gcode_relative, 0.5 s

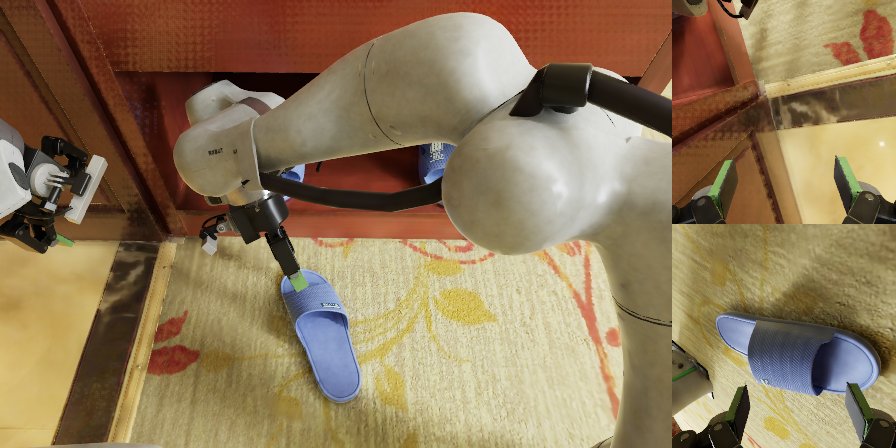R 363 91 77, -49 -32 -81, 80 21 -56, 87. L 390 396 252, 25 -12 -96, -92 28 -28, 87. Camera -46 47 801, 58 -4 -81, -6 -100 0

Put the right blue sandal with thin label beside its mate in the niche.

T1 G91 G1 X-17.4 Y-10.2 Z-21.6 A0.1 B-0.1 C0.1 S87.4
T2 G91 G1 X0.0 Y0.0 Z0.0 A0.0 B0.0 C0.0 S87.6
